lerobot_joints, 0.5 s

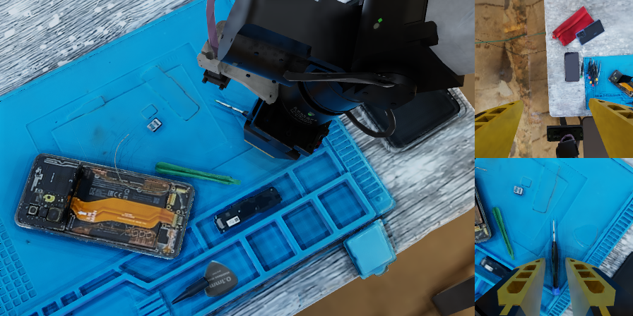R joints 48 102 59 -27 4 13, 265 -129 29, 28 20 -94, 56 -83 -1, 29. L joints 13 78 98 -84 6 12, 275 443 307, 46 -1 -89, -2 -100 0, 94. Camera 56 30 667, 28 -16 -95, -50 -87 0
{"right_j1.pos": 47.5, "right_j2.pos": 102.3, "right_j3.pos": 59.4, "right_j4.pos": -27.0, "right_j5.pos": 4.2, "right_j6.pos": 12.5, "right_grip.pos": 31, "left_j1.pos": 12.9, "left_j2.pos": 77.6, "left_j3.pos": 98.4, "left_j4.pos": -84.0, "left_j5.pos": 6.5, "left_j6.pos": 12.2, "left_grip.pos": 100}

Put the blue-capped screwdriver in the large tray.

{"right_j1.pos": 47.5, "right_j2.pos": 104.2, "right_j3.pos": 58.2, "right_j4.pos": -24.8, "right_j5.pos": 4.0, "right_j6.pos": 12.2, "right_grip.pos": 20, "left_j1.pos": 12.9, "left_j2.pos": 77.6, "left_j3.pos": 98.4, "left_j4.pos": -84.0, "left_j5.pos": 6.5, "left_j6.pos": 12.2, "left_grip.pos": 100}
